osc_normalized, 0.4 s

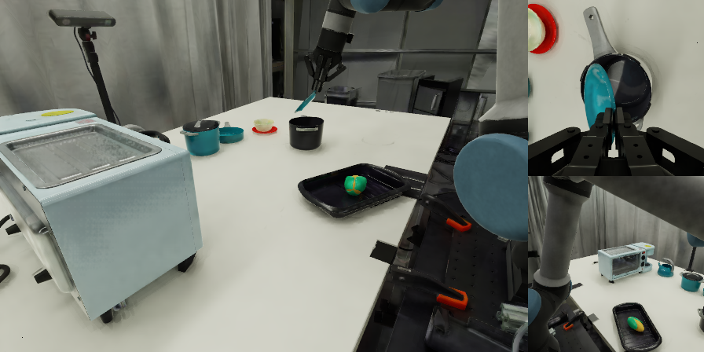R 574 -321 194, 25 6 -97, -94 -20 -26, 3. Camera 187 496 348, 52 -72 -45, -82 -58 -3

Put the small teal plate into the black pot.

[0.009, 0.004, -0.272, 0.003, 0.002, 0.000, 0.99]
